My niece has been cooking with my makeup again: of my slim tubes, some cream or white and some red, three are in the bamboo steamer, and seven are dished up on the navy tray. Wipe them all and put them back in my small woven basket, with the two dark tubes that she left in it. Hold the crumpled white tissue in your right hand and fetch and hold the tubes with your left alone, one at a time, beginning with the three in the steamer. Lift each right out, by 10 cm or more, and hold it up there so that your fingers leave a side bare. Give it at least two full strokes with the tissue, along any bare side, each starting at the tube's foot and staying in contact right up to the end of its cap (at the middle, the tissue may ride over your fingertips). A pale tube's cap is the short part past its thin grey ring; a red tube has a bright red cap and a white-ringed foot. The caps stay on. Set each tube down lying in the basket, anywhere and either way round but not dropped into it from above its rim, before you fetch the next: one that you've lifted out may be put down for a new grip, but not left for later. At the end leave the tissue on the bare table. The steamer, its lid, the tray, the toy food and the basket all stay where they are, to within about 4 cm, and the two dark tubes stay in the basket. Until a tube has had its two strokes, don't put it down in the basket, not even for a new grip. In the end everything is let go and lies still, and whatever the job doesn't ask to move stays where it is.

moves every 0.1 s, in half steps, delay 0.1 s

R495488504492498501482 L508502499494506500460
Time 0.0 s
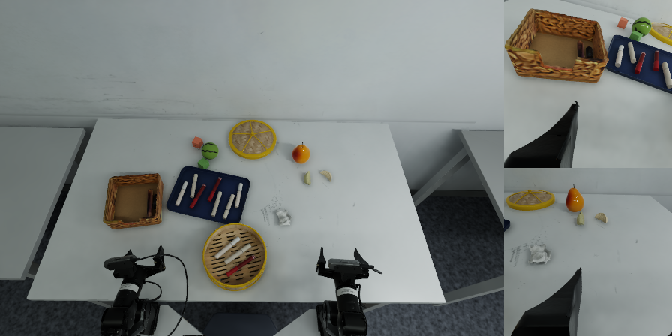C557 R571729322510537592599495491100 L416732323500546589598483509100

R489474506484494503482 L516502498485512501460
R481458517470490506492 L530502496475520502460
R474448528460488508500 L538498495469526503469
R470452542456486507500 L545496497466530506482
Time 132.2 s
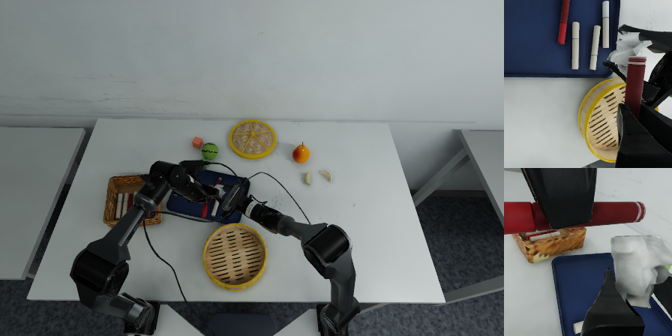C557 R471724371422524557554482582043 L466710356532594513594471483013

R493504498
R495504498
hold
hold
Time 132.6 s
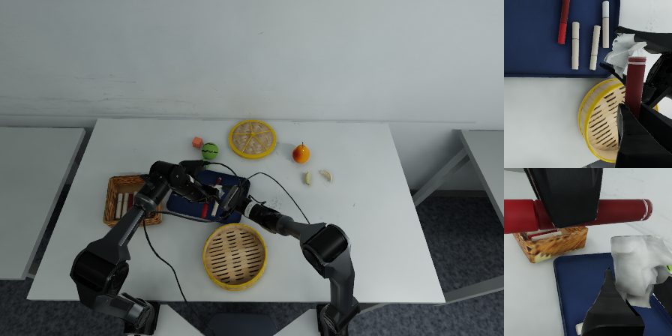C557 R470725371421525556554483583043 L466710356532594514594470483013

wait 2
R492472503
R483444506501502502500
R487452505
R494466500
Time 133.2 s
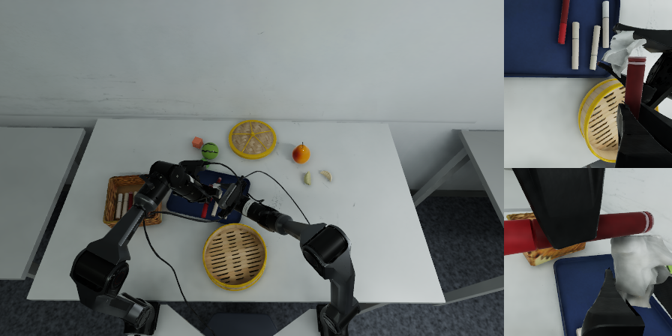C557 R468721372422526557554484582043 L466710356532594514594470482013

R500484487
R498486475
R494488453
R492490437
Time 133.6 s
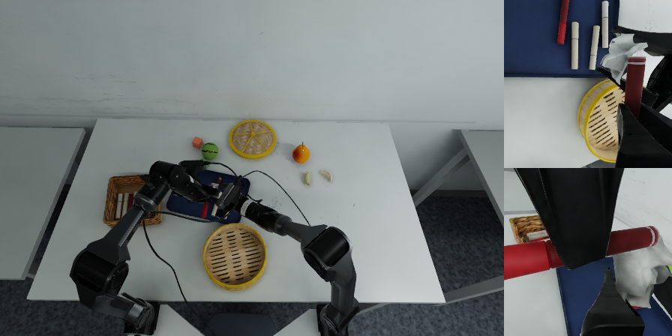C557 R467722369422527556554484583043 L466709356532594514594470482013

R493488426
R491484422504502505500
R491486422504502505500
R491484422506502504500
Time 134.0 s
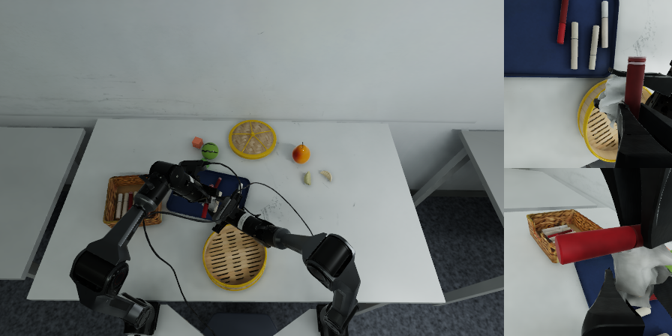C557 R465723355422528556554484583043 L466709356532594514594470482013

R492484424506502504500
R492484424506502506500
R502506446506502506500
R513528470506502506500
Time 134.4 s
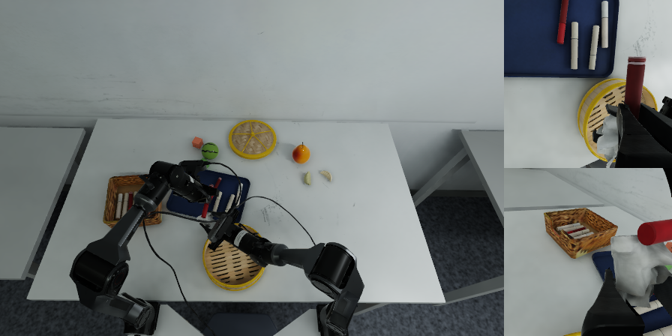C557 R463724343422527556554484583043 L466709356532594514594470482013

R520532501506502504500
R523538522
R523522551
R521504571
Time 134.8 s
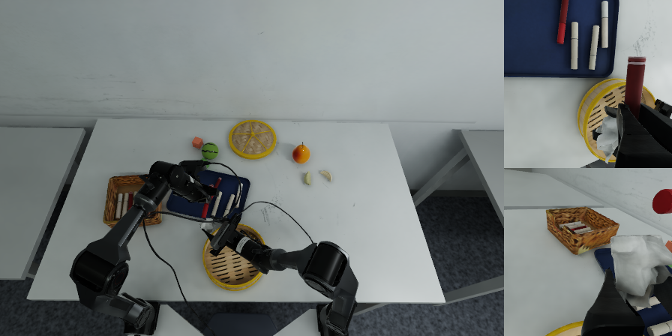C557 R465730345422525557554483582043 L466709356532594514594470482013

R515492571
R514490574
R515494578
R515498573
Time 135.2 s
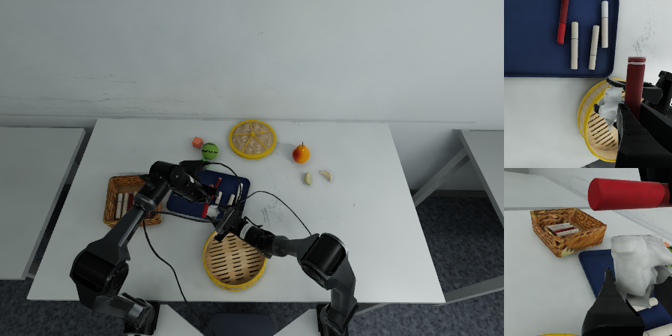C557 R467728358422524557555483582043 L466709356532594514594470482013

R513486572
R508474571
R507476555
R499462534
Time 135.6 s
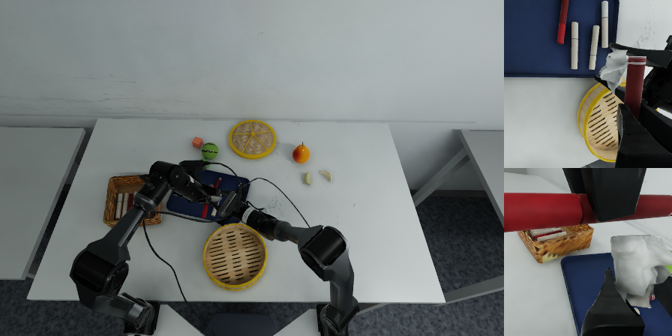C557 R468724369421524557555484582043 L466709356532594514594470482013

R493450517
R494462508
R499472504
R500484489
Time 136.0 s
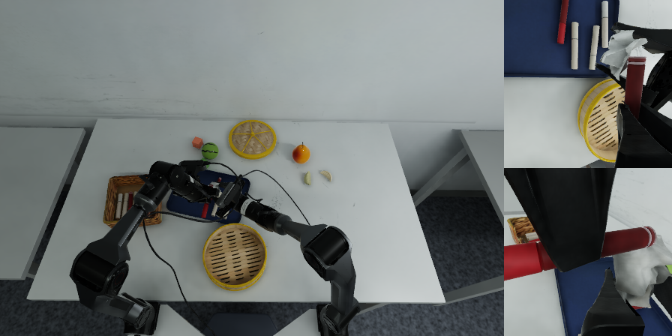C557 R467721372422526557555484582043 L466709356532594514594470482013

R500486477
R497490455
R495492438
R491488427
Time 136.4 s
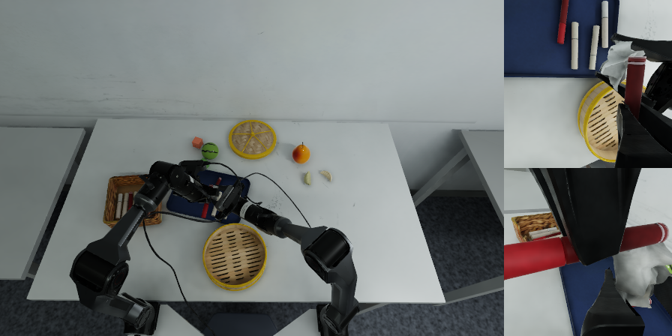C557 R467722366422528556554484583043 L466709356532594514594470482013

R490484423506500504500
R491486422506500504500
R491484422506502506500
R491482422506502506500
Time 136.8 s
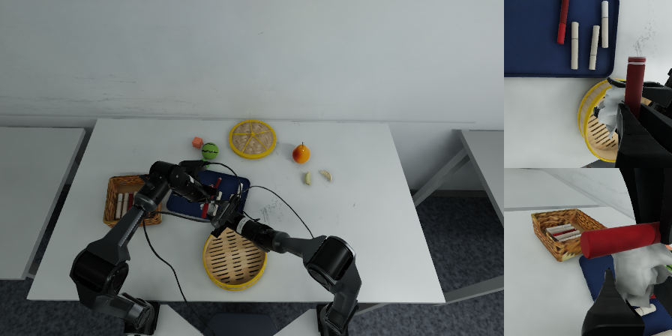C557 R464723352422528556553484583043 L466709356532594514594470482013

R492482424506502506500
R506504445506502506500
R520526467506502506500
R547522483506508504500 L487504505499500503490
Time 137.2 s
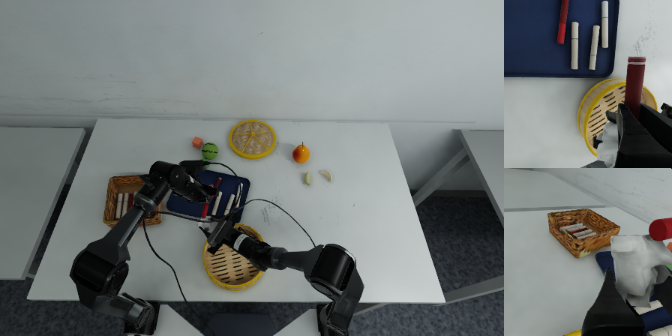C557 R464725341421526556554484583043 L466709356532594514594470482013

R569516490503512503500 L471508508499498504490
R580508499503516501500 L449514512499496509490
R585494506503518503500 L431520514498494513490
R584486517503518503500 L422520515497494516490
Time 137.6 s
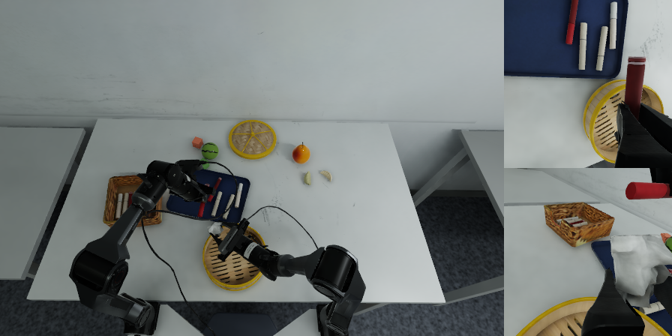C557 R474729339425526560558484580043 L460712358529595514595473486013

R586484527503520503500 L420520514497494516490
R583482536503520503500 L419522512497494516490
R579480542503520503500 L419524510495494515490
R576478547503518503500 L419524510495494515490
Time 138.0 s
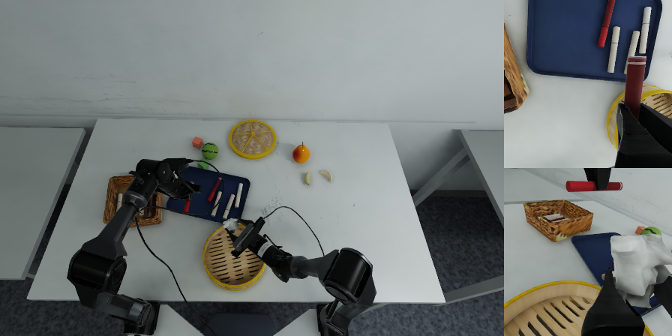C557 R487727345432525569567483573043 L446715362520597515598481490013

R574478546503516501500 L419524512495494517490
R572482542501516502500 L419524510495494517490
R572486540500516500500 L419524512495494517490
R572488540500516500500 L419524512496494514490
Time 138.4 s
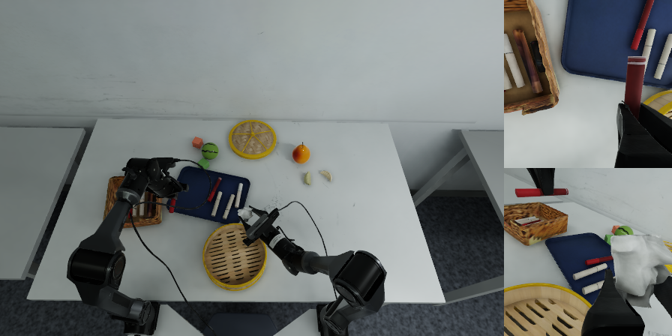C557 R498723353438523575574484566043 L433719364511598514599490495013

R570488543500516500500 L420522514496494514490
R570488541498516501500 L421522516499494515490
R570486541498514501500 L419522518499494515490
R570484541500514500500 L419522518499494515490
